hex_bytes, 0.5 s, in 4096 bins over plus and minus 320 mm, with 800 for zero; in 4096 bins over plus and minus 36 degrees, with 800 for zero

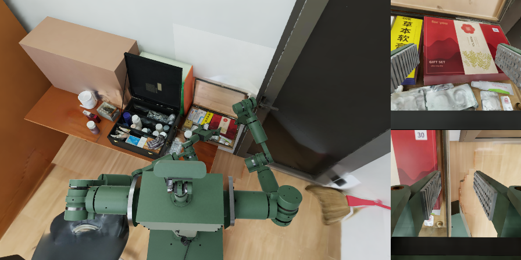R 327 1316 732, 3 100 8, 94 0 -35, 41. L 147 1312 749, 52 55 65, 85 -24 -48, 85. Camera 1395, 1 88 48, 100 -2 0

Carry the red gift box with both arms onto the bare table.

80182089775D8057F687F76E7D78717E87F980A000
